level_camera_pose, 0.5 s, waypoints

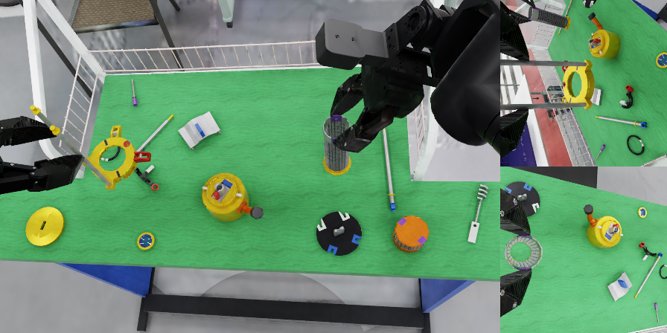R 24 682 351, -49 87 2, 2 -1 100, 43. L -350 567 300, 50 70 52, -72 0 70, 61. Camera 874, -15 91 39, 99 16 0
R506671338451587502502499600043 L412642325550570552428500570061

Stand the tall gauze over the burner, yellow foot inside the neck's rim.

R488660317454587518535499594000 L412642325549570552428499570021
